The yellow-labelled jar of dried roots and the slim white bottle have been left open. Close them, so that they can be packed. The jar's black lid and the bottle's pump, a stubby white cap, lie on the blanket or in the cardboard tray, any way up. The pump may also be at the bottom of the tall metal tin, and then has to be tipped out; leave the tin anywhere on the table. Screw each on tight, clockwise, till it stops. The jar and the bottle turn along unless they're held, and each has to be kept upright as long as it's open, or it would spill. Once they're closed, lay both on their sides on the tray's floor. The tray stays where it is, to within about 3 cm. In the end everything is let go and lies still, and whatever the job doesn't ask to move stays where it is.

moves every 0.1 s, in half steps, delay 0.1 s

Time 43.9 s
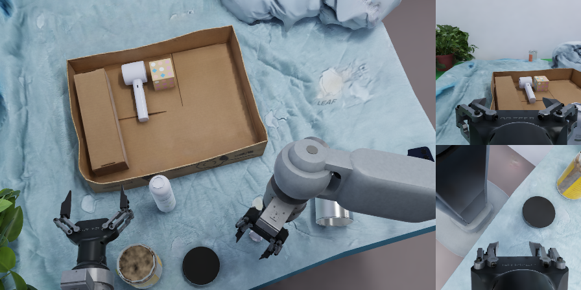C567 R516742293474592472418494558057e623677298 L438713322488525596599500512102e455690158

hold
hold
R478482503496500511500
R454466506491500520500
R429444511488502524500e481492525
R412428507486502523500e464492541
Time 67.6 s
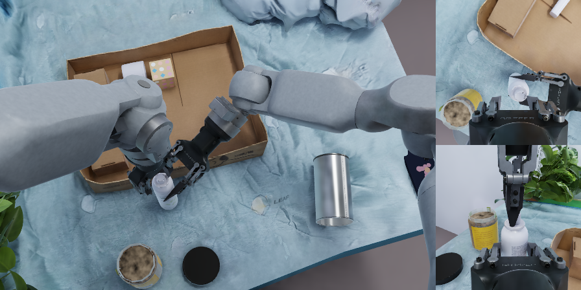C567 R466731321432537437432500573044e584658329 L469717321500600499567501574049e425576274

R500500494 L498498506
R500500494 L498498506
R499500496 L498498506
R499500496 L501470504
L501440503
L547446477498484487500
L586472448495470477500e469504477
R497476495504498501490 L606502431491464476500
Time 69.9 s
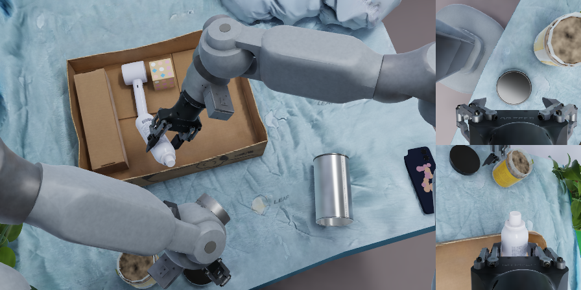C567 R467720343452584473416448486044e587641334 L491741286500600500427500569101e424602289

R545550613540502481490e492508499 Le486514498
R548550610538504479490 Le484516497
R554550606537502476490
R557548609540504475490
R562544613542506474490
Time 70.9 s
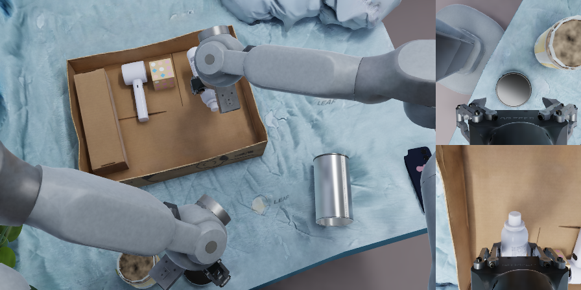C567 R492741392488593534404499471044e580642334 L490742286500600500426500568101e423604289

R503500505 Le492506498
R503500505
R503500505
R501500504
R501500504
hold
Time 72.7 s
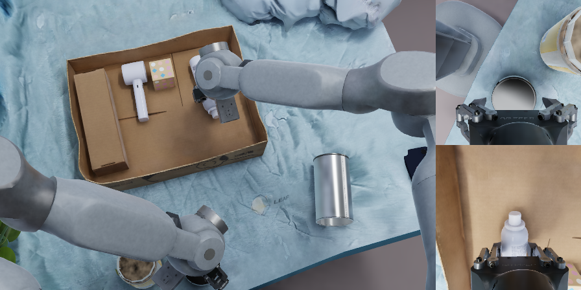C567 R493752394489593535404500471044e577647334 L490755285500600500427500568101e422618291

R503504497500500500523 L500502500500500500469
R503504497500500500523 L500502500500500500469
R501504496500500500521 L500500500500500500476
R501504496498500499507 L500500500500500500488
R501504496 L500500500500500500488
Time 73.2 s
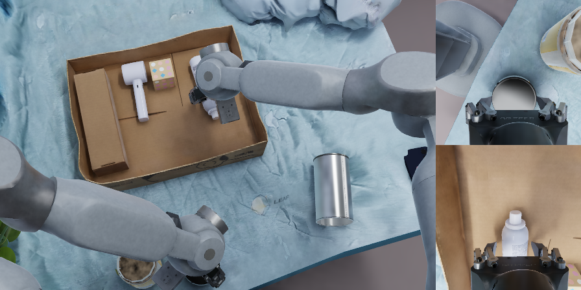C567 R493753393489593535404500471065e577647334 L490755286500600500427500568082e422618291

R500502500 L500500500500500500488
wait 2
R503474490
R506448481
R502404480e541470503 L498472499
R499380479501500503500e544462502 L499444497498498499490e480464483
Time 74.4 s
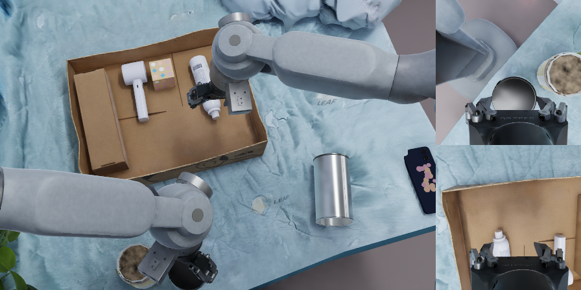C567 R493728370476597511404479483084e594641332 L483731279499598481412508546082e415599281

R493478378454520525509e557542472 L459416489481444515490
R486486376451520522500 L465430493484442516490
R485494377449520521500 L468440500488442517490
R479510382448522519500 L476454503493440517490
R476524385445522514500 L481464506494440517490e488478467
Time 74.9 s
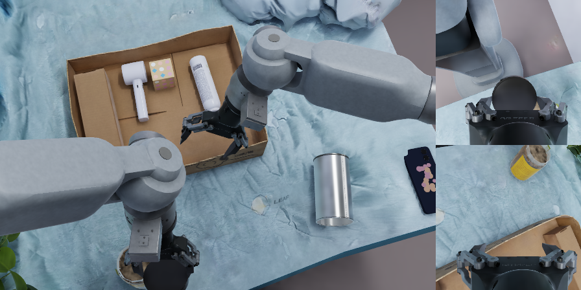C567 R489724339455586476411458516101e606650326 L475712275502593465400500494082e414580269

R466534390442522511500e498576472 L482478505496440518490e480492470
R459538400441522508500e488584471 L487486508501440517490
R454540403440522504500 L482498511505440516490
R450540408441522500500 L478506510507440517490
R445536411440522497500 L470518507510440516490
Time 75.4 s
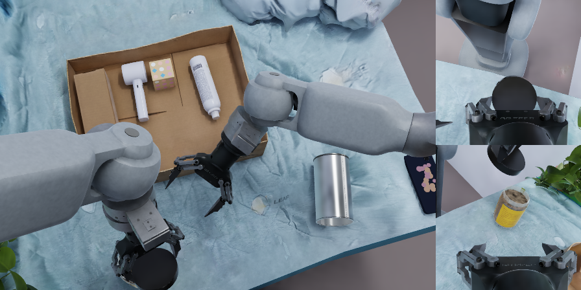C567 R479732312441561447421470553101e605666319 L471708277507594468420486442082e411576262

R443536410439520495500 L465524512513442517490e466512468
R454530428451516497500e466570464 L453532510516442516490e455520462
R463524444463514497500e474560462 L448538511517442514490
R481508475480508498500 L434540510518442514490
R492502493 L424542513523444514490
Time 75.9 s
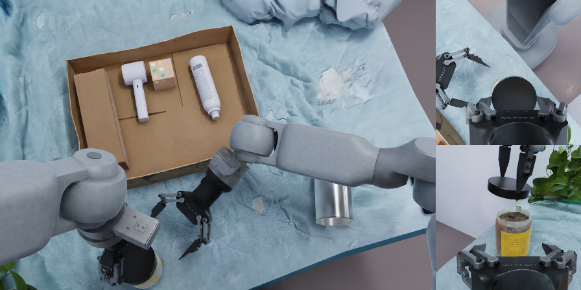C567 R468738293434537435430499571101e597681312 L459716283505599486464489407082e403579253

R498498506 L433534506518454510490
R499498504 L448526500513466506490
R499498502 L474512502507482504490e495498488
L495504496e510488503
hold
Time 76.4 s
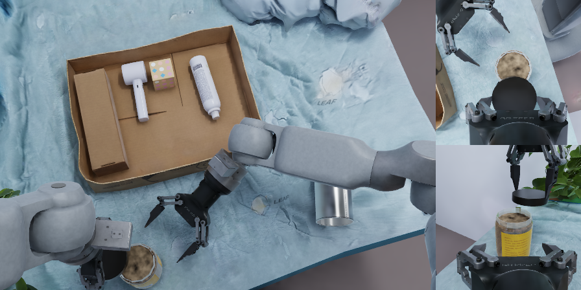C567 R467738293434537435430501571101e596683312 L445723285500600500495500400082e396583245

hold
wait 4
R483508486
R469518471
R461524458
R464530455
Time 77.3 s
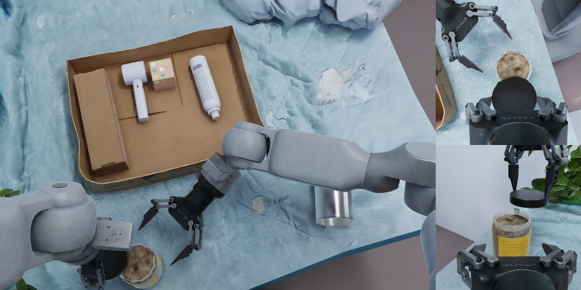C567 R463740290433537435430500571101e593684311 L446723285500600500495500400082e397582245

R463528459
R465528459
R476520469
R486514479e488518486
R492510491e495512488
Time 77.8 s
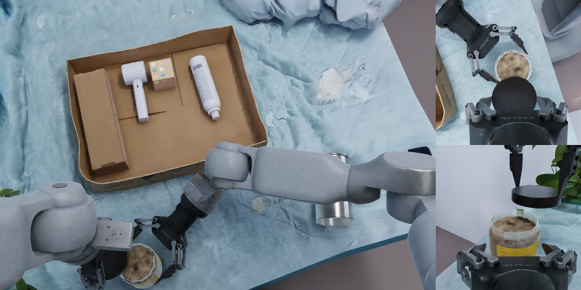C567 R455745282434537435430500571101e587688309 L446723285500600500495500400082e397582245

R494506492
R499504496
R501504496
R501504498500500500460
R501504498500500500460
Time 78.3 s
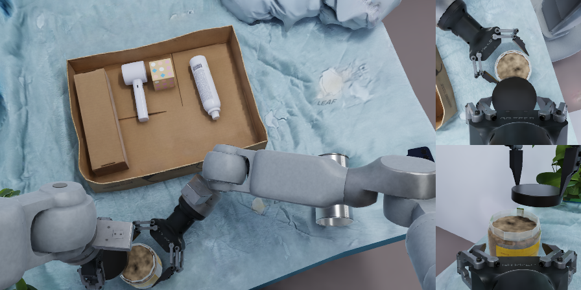C567 R454745281434536435430500571097e586690308 L446723285500600500495500400082e397582245

R501504498500500500460
R501502498500500500460
R501502498500500500460
R501502498501500498460
hold
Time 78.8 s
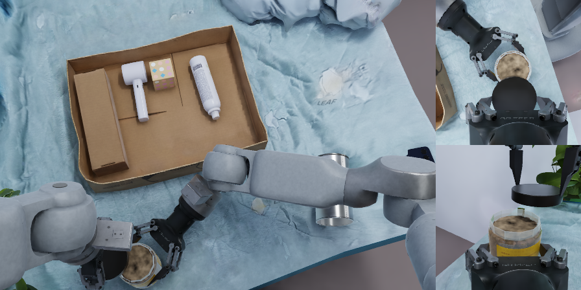C567 R454745281434536435430500571084e586690308 L446723285500600500495500400082e397582246

hold
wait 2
L521506499500500500507
L545512498
L556516495e535496562
L554516496e544488565
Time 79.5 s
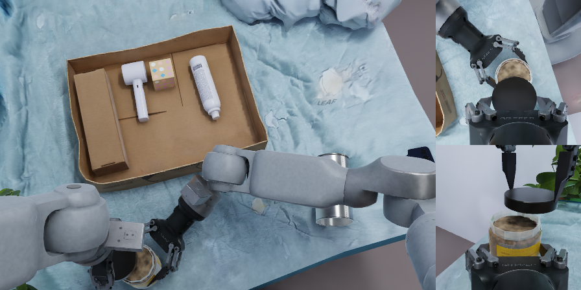C567 R453745281434537435430500571084e586690308 L451724285500600500496500400083e399583250

L534512498
L521508499
L511502499e520486515
Le518482508
L496504501
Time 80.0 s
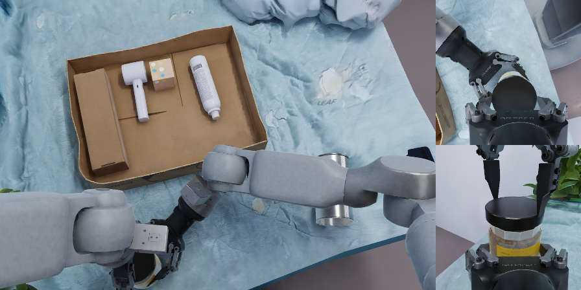C567 R453745281434537435430500571084e586690308 L459726285500600500495500400083e406581260

L498510499
L500514500e533480521
L499514502e544472527
L493512502
L496512501
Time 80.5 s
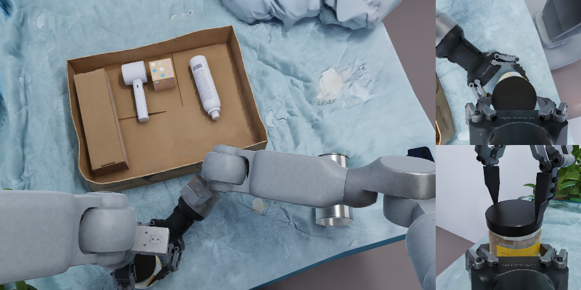C567 R453746281434537435430500571084e586690308 L459729284500600500495500400083e412578264

L497512501e537482521
L499512502e548474526
L499508502
L499506502
L500504500e520490509
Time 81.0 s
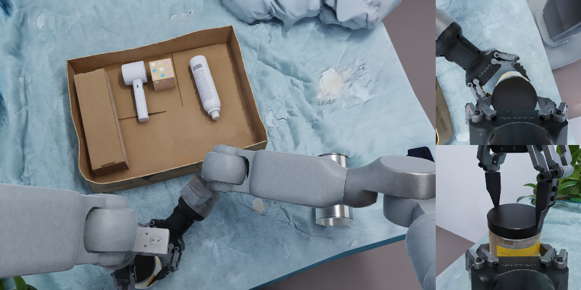C567 R454746281434537435430500571084e586690308 L458731284500600500495500400083e418575268

Le520490509
hold
hold
hold
hold
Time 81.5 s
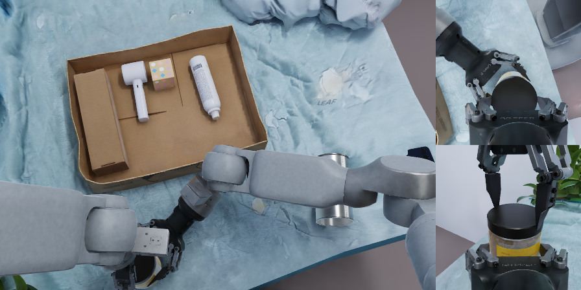C567 R454746281434537435430500571084e586690308 L458731284500600500495500400083e421574269

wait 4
L499498502
hold
L499498502500528500500
L500498500500556500500e539476509
L500500500502554501500e529484507
L499502502502542501500
L499502502501554498500
L499502502500568500500e510496503
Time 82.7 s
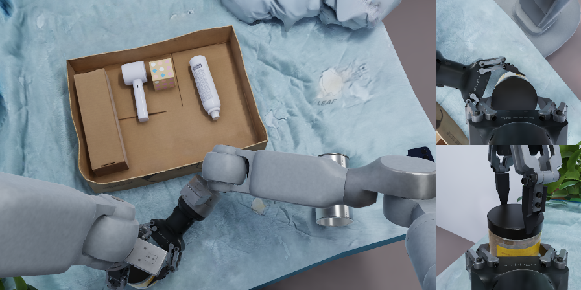C567 R453746281434537435430500571084e586690308 L458732284500600500454500411083e427571271

L499498502500572500500e499498497
L501500504500572500500
L501500504502572501500
L501498504503574499500e493500496
L503498505501574498500e474506489
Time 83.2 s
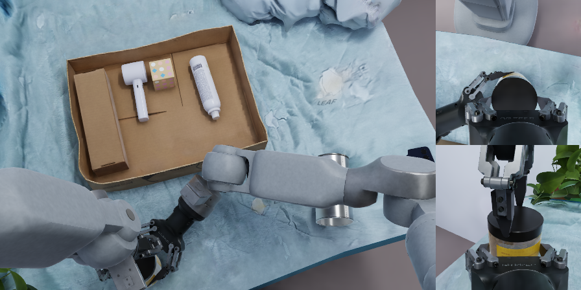C567 R453746281434537435430500571084e586690308 L458732283499600499409499459083e431570273

L503500505501570498500
L505500504500572500507
L503498503503574499500e485504493
L505498504503574499500e468510488
L505500504501570498500
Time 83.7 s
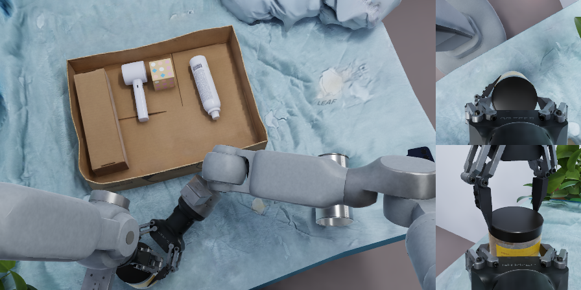C567 R454746281434537435430500571084e586690308 L457733284499600499404499527083e428571272

L505500504501572498500
L505500504501572498500e489504496
L506500502501584498500e483506493
L505500504501598498500
L506498502500602500500
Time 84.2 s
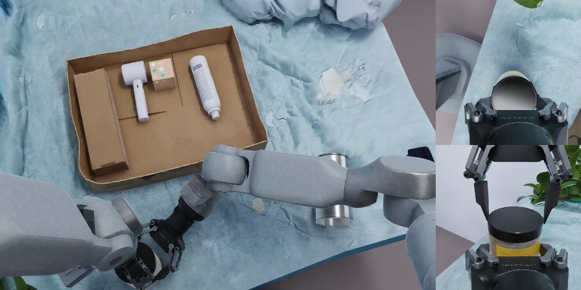C567 R454746281434537435430500571084e586690308 L458733284500600500447500585084e426572271

L500498500500602500500e516492503
L500498500500600500500e506494500
L497498501500600500500
L497498503500602500500
L494498504501602503500e518492504
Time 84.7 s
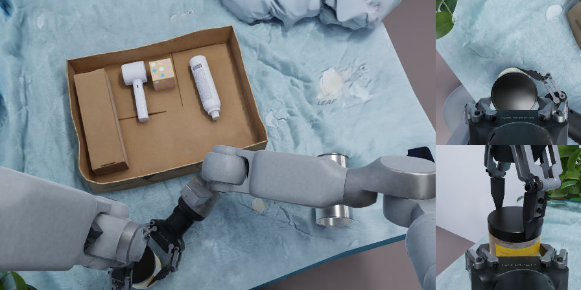C567 R453746281434537435430500571084e586690308 L459733283501600500539500592084e431570273

L496498507501558503500e493500496
L499498508502510501500
L501498504
L501498504
L501498504
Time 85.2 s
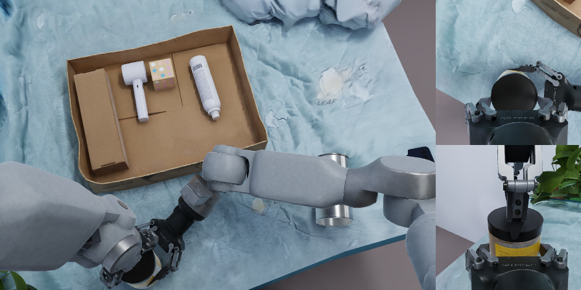C567 R453746281434537435430500571084e586690308 L458733284499600500568501573083e433569273

L501498504
L501498504
L501498504
L501498504
L501498504
L501498504
hold
L501500503501500498519
L499500502501500498519
L500500500500500500514
L499502491
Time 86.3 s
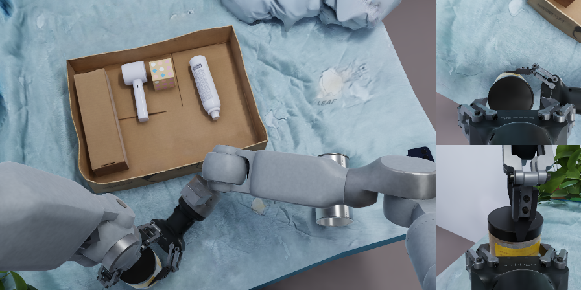C567 R454746281434537435430500571084e586690308 L458733285500600502568499573100e433569273

L499502491
L501502492
L501502492
L500480494
L501458498
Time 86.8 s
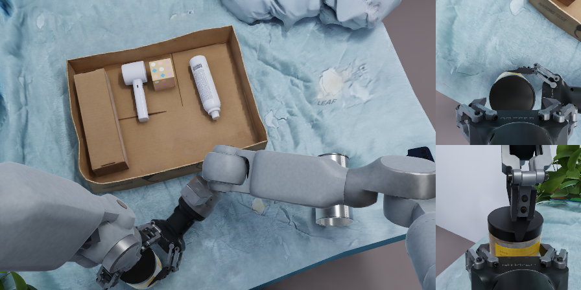C567 R454746281434537435430500571084e586690308 L458732284500600501568500573101e433568271

L489432494e475450422
L478420484e468444397
R502472507504498501490 L463424471
R505444512508496502490 L449434462
R511424550528480505490 L453450464
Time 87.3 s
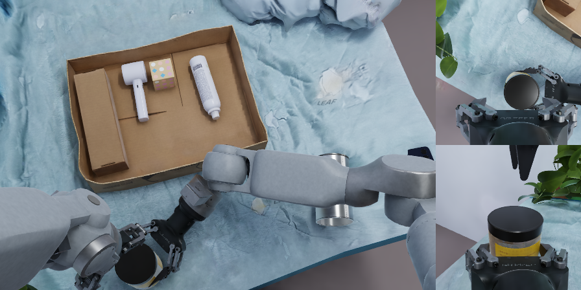C567 R455744281435539435429500571084e586688310 L452716280500600501568500573101e429556252

R518418581546466508490 L465460472
R517420604554462507490 L482480486
R520428599555460505490 L495494496
R517430596555462505490e472416554
R517434596556464503490e476412549
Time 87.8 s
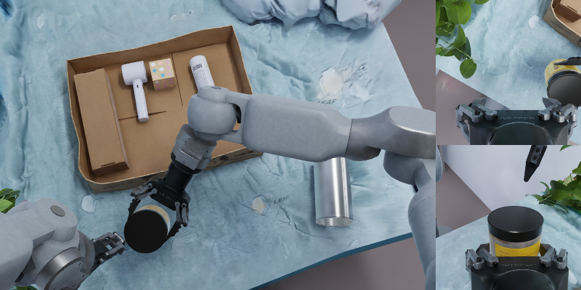C567 R461729301454564439412475541084e582670324 L446709276500600501568500573101e428551238

R515438595558464502490 Le510496503
R515444595559464500490 Le510496503
R513462597559466500490
R512476599559468500490e488414525
R513496603558466498490e489424520
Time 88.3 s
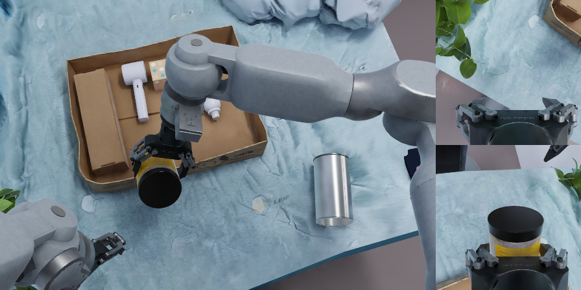C567 R467719326469590468406466496084e578651332 L446709275500600501568500573101e429551238

R515508610558466496490
R517526611556466497490
R517538611554466496490
R521554604550466495490
R523566598546464494490
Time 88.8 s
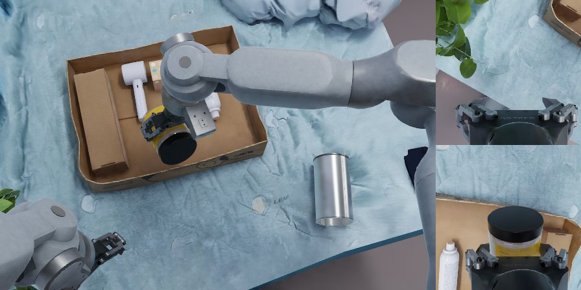C567 R471726356476597510413483453084e577642335 L446709275500600501568500573101e429551238

R527564574533470494490
R524552556525478495490e508490501
R511524531513490498490e501482503
R506502513
R496488507
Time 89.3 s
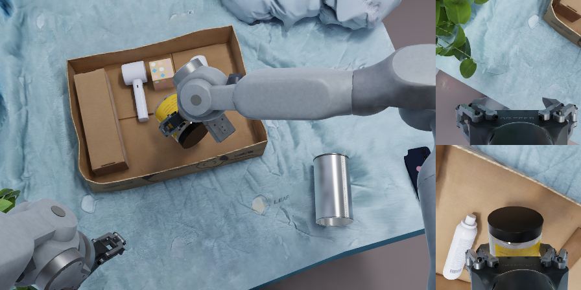C567 R476739370476593527425500434084e579643334 L446709275500600501568500573101e429551238

R496490505
R496490505
R496490505
R497492503
R497496501
hold
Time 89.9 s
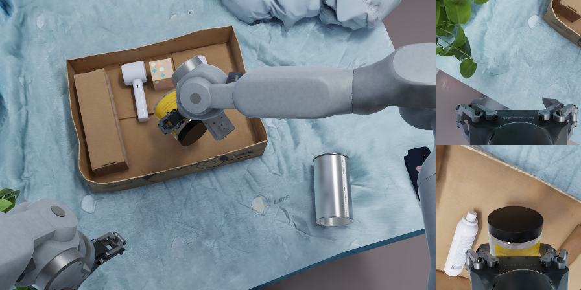C567 R475738370476593528424500435084e579643334 L446709275500600501568500573101e429551238

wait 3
R500520500
R500540500
R503554497
R504556495e485506499
R503540499e484492503
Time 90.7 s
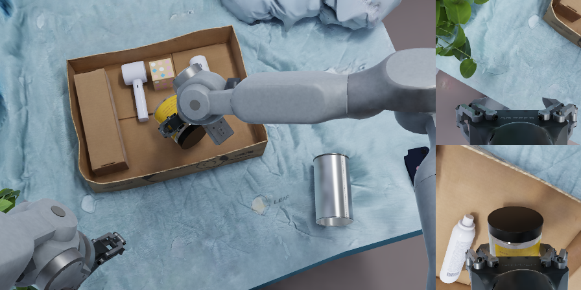C567 R475744370476593528424500434084e577645334 L446709275500600501568500573101e429551238

R504526501
R503510505
R502508501
R501506498
R501506498e495492503
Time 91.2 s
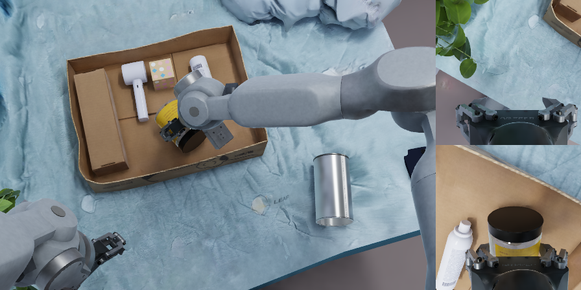C567 R475748370476593528424500435084e575644334 L446709275500600501568500573101e429551238

R501506498498500499519e495490503
R502502501500500500519
R502502501500500500517
R503504499498500499506
R503504497
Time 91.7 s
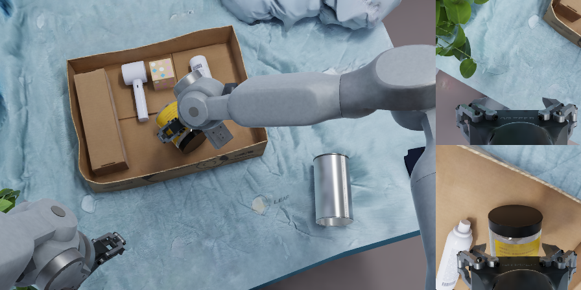C567 R475749371476593528424500435101e575643335 L446709275500600501568500573101e429551238

hold
hold
R504480493
R508460488
R511430487
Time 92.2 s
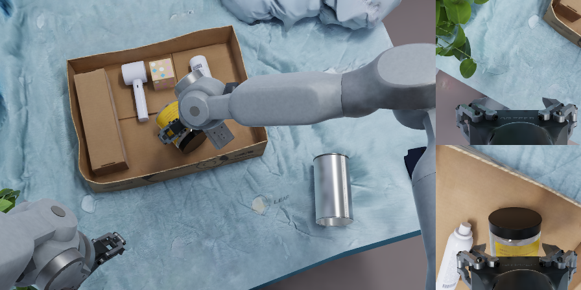C567 R476747369476593527424500435101e576642335 L446709275500600501568500573101e429551238

R511412485
R505402491
R499400496e516434503
R498416499e508436502
R501434504
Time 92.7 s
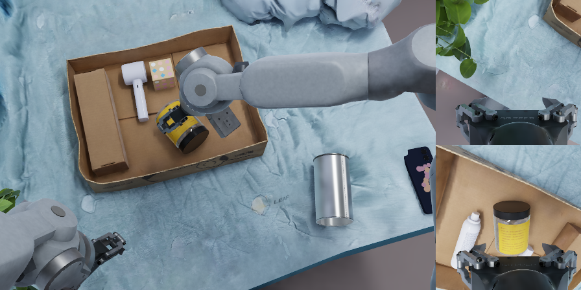C567 R477726367476593527424499435101e581631335 L446709275500600501568500573101e429551238

R504470501
R502490501
hold
hold
hold
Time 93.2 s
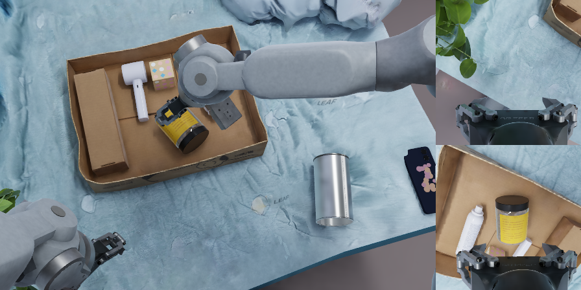C567 R478720367476593528424500435101e582625336 L446709275500600501568500573101e429551238

hold
hold
hold
hold
hold
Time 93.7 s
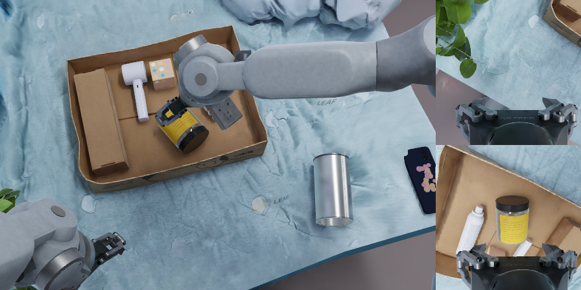C567 R478720367476593528424500435101e582625335 L446709275500600501568500573101e429551238

hold
hold
hold
hold
hold
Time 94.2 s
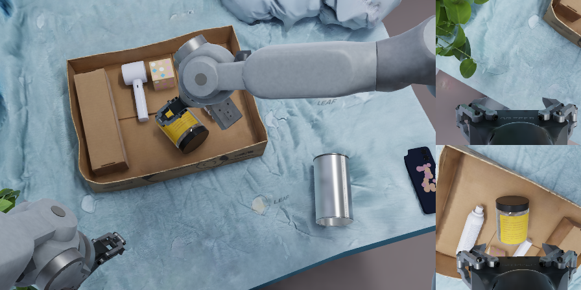C567 R478720367476593528424500435101e582625335 L446709275500600501568500573101e429551238

done
